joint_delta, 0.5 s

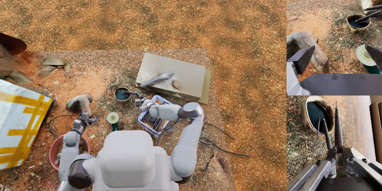R joints 0 65 -93 71 23 -10 25, 601 -18 163, 71 47 -52, 59 1 81, 11. L joints 93 -63 -45 -106 -17 24 23, 420 330 229, 77 -22 -60, -28 -96 -1, 101. Camera -12 -34 1569, 39 -2 -92, -3 -100 1

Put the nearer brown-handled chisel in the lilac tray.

R501500501504502496498489
